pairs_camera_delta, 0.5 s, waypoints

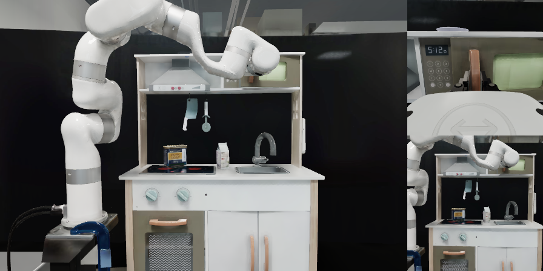R 183 -248 999, 4 -12 99, 100 -1 -4, 15. Camera 450, -1 -100 -4

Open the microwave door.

position x=+13 y=+2 z=-30 rotation rx=+4.1 ry=-2.1 rz=-0.2 grip=-5
